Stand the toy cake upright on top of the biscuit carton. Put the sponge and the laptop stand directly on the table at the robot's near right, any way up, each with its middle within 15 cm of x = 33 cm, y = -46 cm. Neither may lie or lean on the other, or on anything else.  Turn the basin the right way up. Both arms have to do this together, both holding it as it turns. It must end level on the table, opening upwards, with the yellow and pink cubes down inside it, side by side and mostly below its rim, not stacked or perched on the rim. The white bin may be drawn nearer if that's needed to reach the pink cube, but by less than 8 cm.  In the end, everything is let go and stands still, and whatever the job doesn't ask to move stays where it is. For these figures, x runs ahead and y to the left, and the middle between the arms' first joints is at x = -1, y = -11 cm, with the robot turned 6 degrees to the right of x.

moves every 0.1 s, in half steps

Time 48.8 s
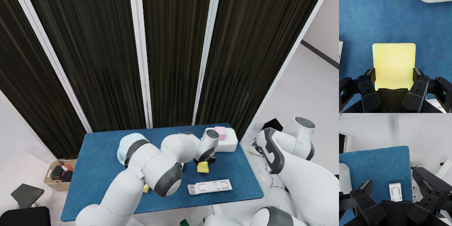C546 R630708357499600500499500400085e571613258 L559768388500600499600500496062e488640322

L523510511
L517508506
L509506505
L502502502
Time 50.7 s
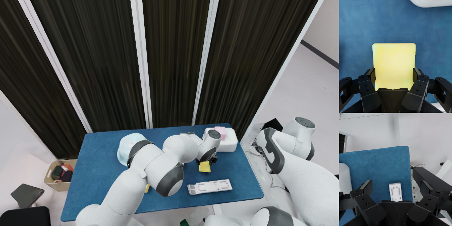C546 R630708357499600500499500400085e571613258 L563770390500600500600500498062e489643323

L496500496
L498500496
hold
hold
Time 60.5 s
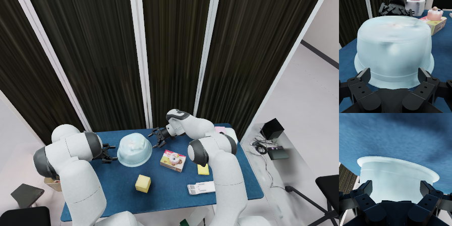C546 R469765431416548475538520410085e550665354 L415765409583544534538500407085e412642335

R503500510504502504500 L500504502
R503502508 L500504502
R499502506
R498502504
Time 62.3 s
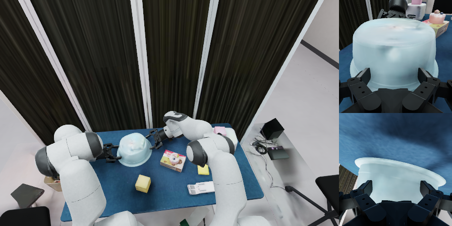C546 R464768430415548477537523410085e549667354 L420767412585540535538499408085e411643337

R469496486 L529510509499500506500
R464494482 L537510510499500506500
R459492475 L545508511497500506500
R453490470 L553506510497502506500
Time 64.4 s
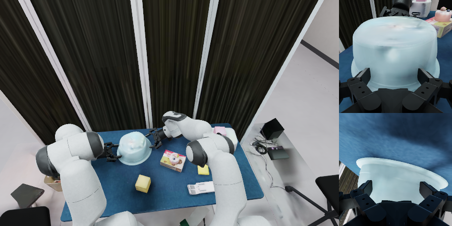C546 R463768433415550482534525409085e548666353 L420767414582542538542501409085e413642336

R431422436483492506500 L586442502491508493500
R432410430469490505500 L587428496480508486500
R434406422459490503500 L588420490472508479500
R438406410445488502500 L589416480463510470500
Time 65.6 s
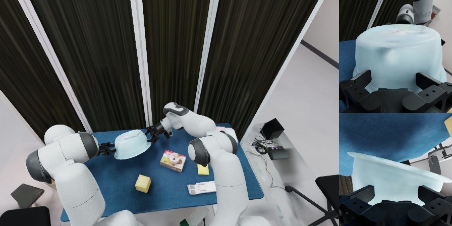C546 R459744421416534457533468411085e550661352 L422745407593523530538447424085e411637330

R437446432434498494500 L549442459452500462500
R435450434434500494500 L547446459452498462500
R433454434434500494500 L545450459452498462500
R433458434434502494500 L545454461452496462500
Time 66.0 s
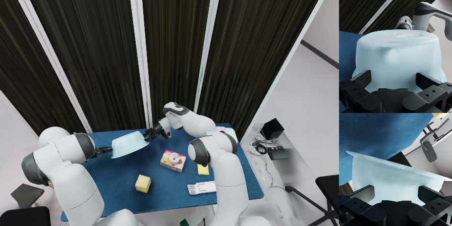C546 R456738415416524451528441424085e549661352 L419740402594513531529423443085e408637329

R433462436434502494500 L543458463452494464500
R433468436434504494500 L542462465452492464500
R433472436434504492500 L542464469452490464500
R435478434435506490500 L542466471452490464500
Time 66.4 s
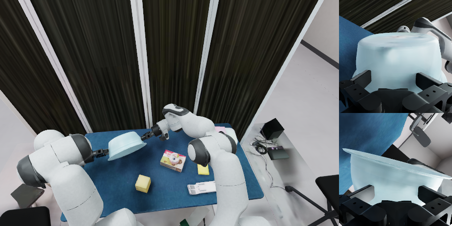C546 R451735412414514450521422441085e549662352 L416739397593507536521409464085e406637327

R435482434437506489500 L539468472452488464500
R435490432437506489500 L539472476452488464500
R436494430437506487500 L537476478452488466500
R434502430439506485500 L534484482452486466500
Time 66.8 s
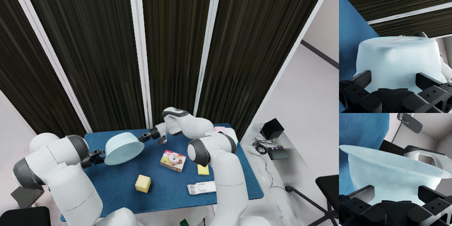C546 R448735409412506453513408464085e549662352 L413739392590503543509401488085e404637325

R434506430440506483500 L532490484451486468500
R431510432440506481500 L532496484451486470500
R431512432442506479500 L534502486451486470500
R433516434442506477500 L534510488449488472500
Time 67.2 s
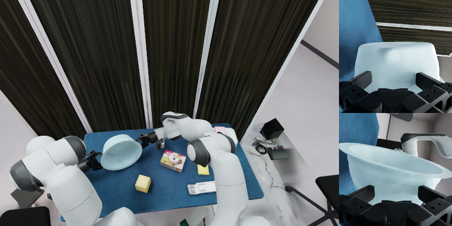C546 R444738406409502458505401485085e548662352 L409741389586502551497400508085e402637324

R433520434442506475500 L533520490449488474500
R435512434444506476500 L533516492446488476500
R437502434447506474500 L533510492444488477500
R439492437447506472500 L535504492444488477500
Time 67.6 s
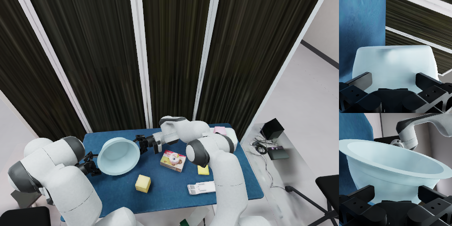C546 R440743404407502464494401511085e547662352 L405745387582504557484406531085e402637323

R441486435447504472500 L539498494444490479500
R445482435449504470500 L541496495444490479500
R447484436449504470500 L545498497444492481500
R451488436449506468500 L549504498442492481500
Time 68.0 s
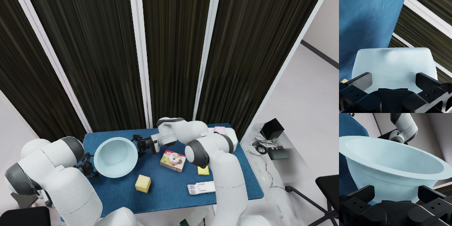C546 R436745403405507469481409538085e545658350 L401746384577513562470421554085e403633321

R453492436449506468500 L553508498442492483500
R457498437450504466500 L557516498442494483500
R459504439450504466500 L558520501442496483500
R460510441450504466500 L562526501442498483500
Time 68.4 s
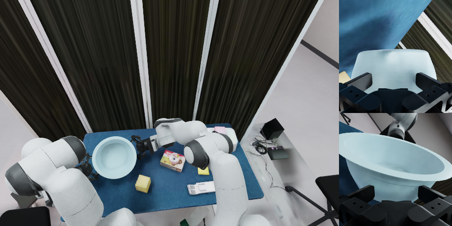C546 R435748402405516473471424558085e543655348 L399750384574524563460440570085e406631319

R462514441452504466500 L566530502442498483500
R464520442452502464500 L568534500442502483500
R464522442452500464500 L571536498440502481500
R465524440452498464500 L571538496440504481500
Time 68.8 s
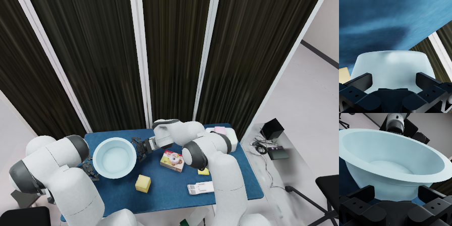C546 R436754402407525475464444575085e541655346 L399756384573535559453463580085e408631321

R463524439452496464500 L569540498440506481500
R460520441457496467500 L566538502446508484500
R456516445461494471500 L564538505451508484500
R454516448470492478500 L561538509463508488500
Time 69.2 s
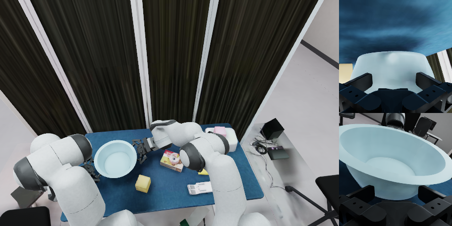C546 R437759401410534472460463584085e539655346 L400761382574543551451483585085e410631323

R452516448479492488500 L561536511473508491500
R449516450485492492500 L559532511481510492500
R449518450486490496500 L559528511485510492500
R449514452488490497500 L559520511487510492500
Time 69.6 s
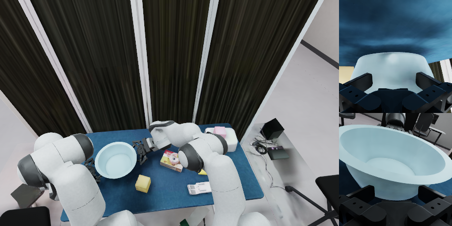C546 R437763400412537471459470586085e537656346 L400766382575546548450491586085e409634326

R449512452488490499500e463516492 L561518513489508493500
R449510454490490499500 L561516515491508493500
R449514452492490499500 L561520513493508493500
R451512452492490501500 L561520513493510493500
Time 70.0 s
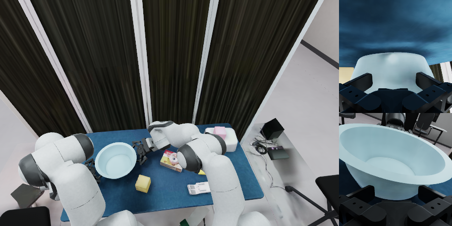C546 R437764400413539471458472587085e536657346 L400768382575546547450493586085e408635327

R451512450492490503500 L561518513493510493500
R453510450492490503500 L563514513495510493500
R454508448492490503500 L563512511495508493500
R454508448492490503500 L563512511495508493500
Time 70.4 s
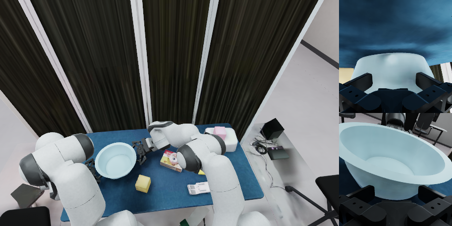C546 R437765401413539471459472587085e536658346 L400768382575546547450493587085e408636328

R454506448492490503500 L563512511495508493500
R454506448492490503500 L563512511495508493500
R454506448492490503500 L563512511495508493500
R454506448492490503500 L563512511495508493500
R466504462492490503500 L545508507495508493500
R480502478492490503500 L528506503495508493500
R493498489492490503500 L510500497495508493500
R508496503492490501500 L491496493495508493500
R527488509494492499500 L474486483495508493500
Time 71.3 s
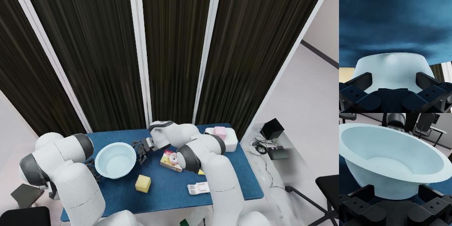C546 R437764402412537469458472586085e536659346 L399768382577545546452493587085e407637328

R545480513494492499500 L459476471493506495500
R561472515494492499500 L448468464492504497500
R571464514492494499500 L444466459492502497500
R571450512504490496500 L444456457495504506500
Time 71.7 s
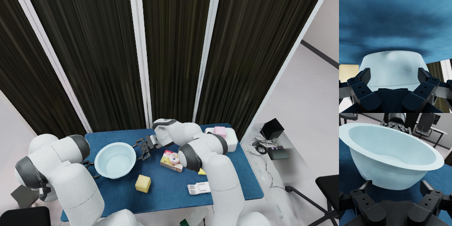C546 R444763406413537469457471586085e538658347 L392765378578545544453493588085e405636326

R568436506517486496500e513440471 L447446456498508514500
R559422497531480493500e507424459 L449434456503512523500
R552416486539476492500 L453422456509516529500
R549416477544472489500 L453418452510518533500
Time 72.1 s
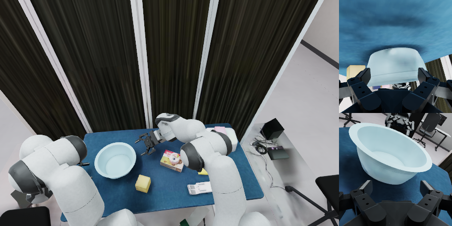C546 R451755410415543469451459577085e540652344 L383757373576551542459487590085e406632321

R549420473546470489500 L455420451512520538500
R557430476548470487500 L456424449512520540500
R565438481548472487500 L460428447512520540500
R574446486548472487500 L467436450510520537500
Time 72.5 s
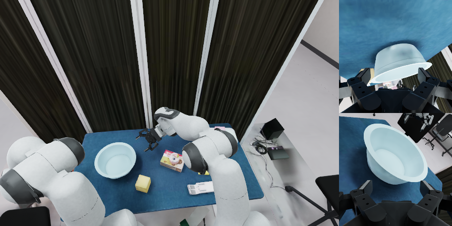C546 R456744411421554469440445558085e541643338 L374745367570560538472475593085e410625312

R580450487548470487500 L471442452508518535500
R590454490546468487500 L488462464505512525500
R595458493546468485500 L501482476502508516500
R601462494544468487500 L510498483499504510500
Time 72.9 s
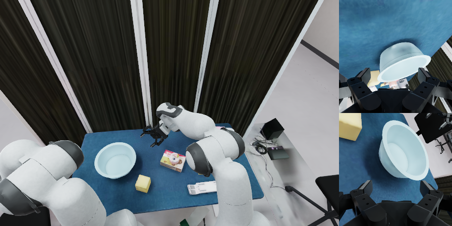C546 R464739413427563472431437537085e544637334 L370739364567565537480469593085e413621306

R605466494542468487500 L512508485497502508500
R609472494540468486500 L510510487497502508500
R611478497538468486500 L508508487497502508500
R613480497536468488500 L507502489499500506500
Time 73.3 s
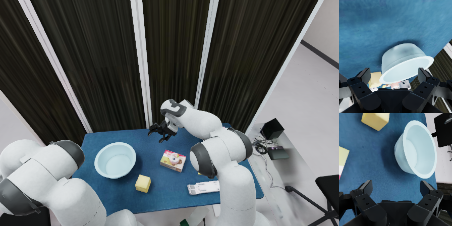C546 R479734416436573476423436508085e547631330 L371740363566567535482469593085e414620306

R613480497534466488500 L505496493
R613480497532466488500 L502494496
R613480497530466487500 L500496498
R611478495530466487500
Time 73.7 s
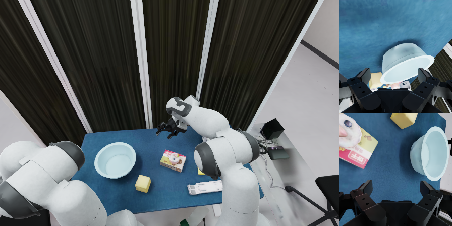C546 R494732420444580479421441485085e551629327 L371739362564568536482468593085e415619304

R611478495528464487500
R609478494526464487500
R609478494526462487500
R610478492524462487500
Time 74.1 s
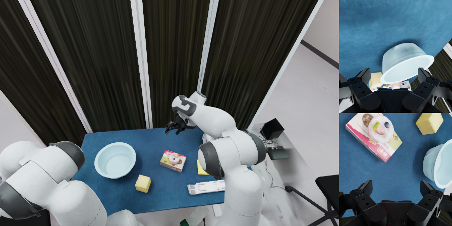C546 R508730423452586483422450462085e554626325 L372739362564568536482468593085e415619304

R610478492524462487500
R610480490522462486500
R612480491520462486500
R612482491518462486500
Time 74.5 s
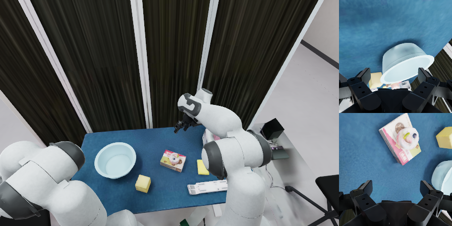C546 R522728426461591487429461442085e556625324 L372739362564568536482468593085e415619304

R610484492518464486500
R610486492516464486500
R609486494516464486500
R609488496514464485500
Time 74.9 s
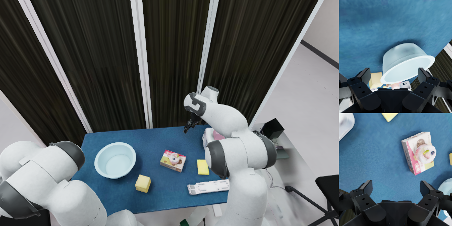C546 R537726428469594489438472427085e559624323 L372740362565568536481469593085e415619304

R609490498514464485500 L498500502
R608490502514466485500 L496498504
R608492504514466485500 L496498504
R608492506512466485500 L498498504
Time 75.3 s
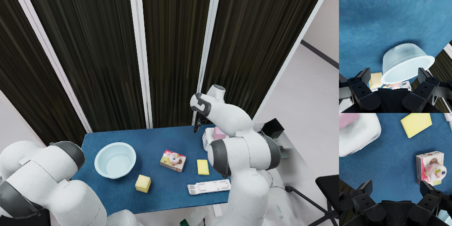C546 R551726431477597492451481415085e562624323 L371740362564568536482469593085e415619304

R608492506512466485500
R608494508512466485500
R610496511510466483500
R610498511510466483500
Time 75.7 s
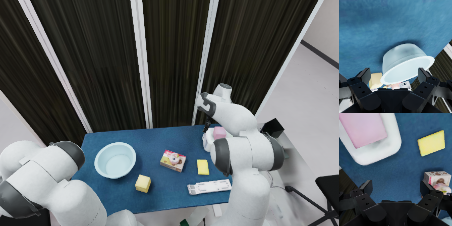C546 R565725433484599496466490407085e564624323 L371740362564568535482469593085e415619304

R609498513508466483500
R609502515508466483500
R607504516506468483500
R581506511504476486500
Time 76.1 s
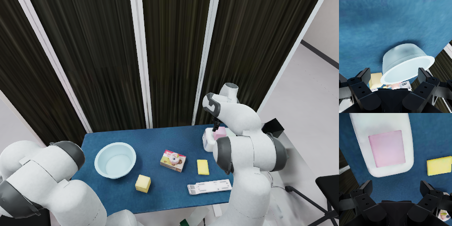C546 R578725436491600499479497402085e566624324 L371740362564568535482469593085e415619304

R572510508501480488500
R564514507501482488500
R562514507501482488500
R558514505501486488500
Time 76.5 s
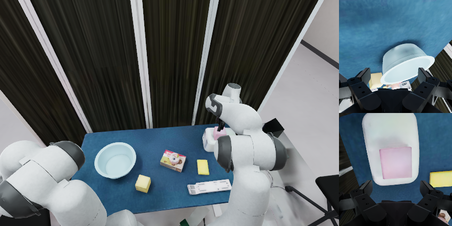C546 R586727438495600501490500400085e567625326 L371740362564568535482469593085e415619304

R550518502499490490500
R540520499499492492500
R532520498499494494500
R529520497499496494500
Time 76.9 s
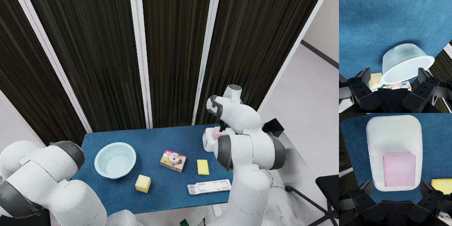C546 R589729439497600501494501400085e568627327 L371740362564568535482469593085e415619304

R529520495499496494500
R529520493497496494500
R529518493496498496500
R527512493
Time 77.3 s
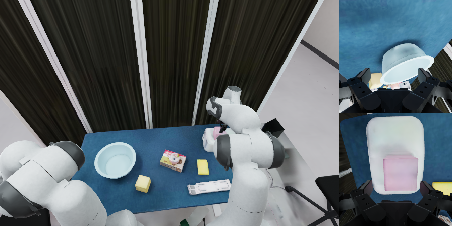C546 R590732439498600501496501400085e568627329 L371740362564568536482469593085e415619304

R525506493
R523502495
R521500494
R517500494
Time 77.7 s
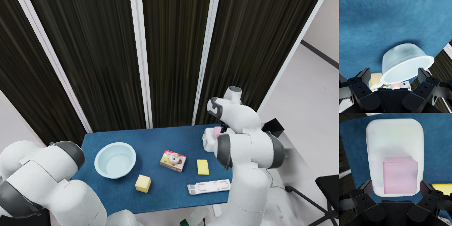C546 R592732439499600501496501400085e568628329 L371740362564568536482469593085e415619304

R513500495
R506502497
hold
hold
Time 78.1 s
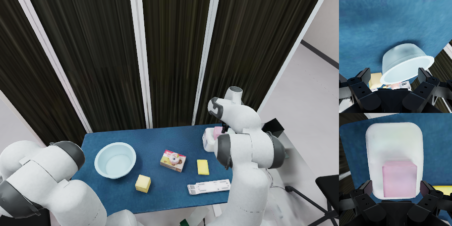C546 R594732438500600500496500400085e568628329 L371740362564568536482469593085e415619304

hold
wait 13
R496508496
R495518493500498500500
R495526491
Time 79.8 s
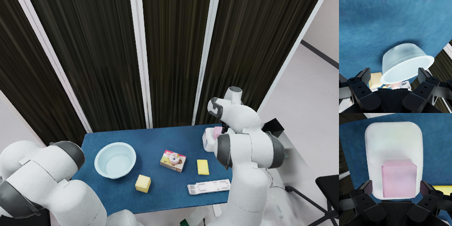C546 R593733438499600500496500400085e568628329 L371740362565568536482469593085e415619304

R495534491
R497538494
R496540496
R498540500506498499500
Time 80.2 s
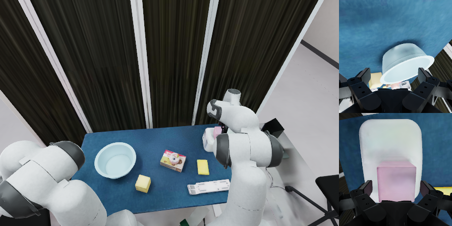C546 R593738437500600497497497400085e568629331 L371740362565568536482469593085e415619304

R496540500506498501500
R496536500506498501500
R496532500506500501500
R496524502508500501500
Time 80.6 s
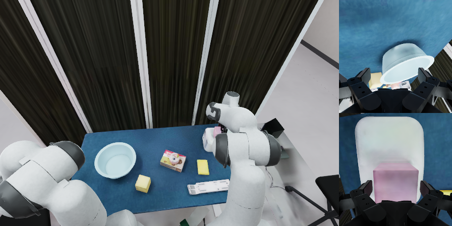C546 R593742436500600497497497400085e568630332 L371740362565568536481469593085e415619304

R496516504508500501500
R494510503508500503500
R494506503508500503500
R494504503508500503500
